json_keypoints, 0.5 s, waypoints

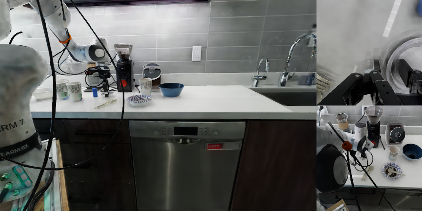R 468 -404 20, 0 0 -100, 94 -34 0, 34. Camera -554 -136 301, 78 -52 -34, -56 -83 -2
{"arm": {"points": [467.3, -404.1, 139.7, 442.4, -395.2, 19.7, 492.9, -413.3, 19.8]}}

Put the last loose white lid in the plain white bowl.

{"arm": {"points": [468.2, -407.1, 139.3, 444.6, -397.8, 19.3, 492.2, -415.2, 19.3]}}
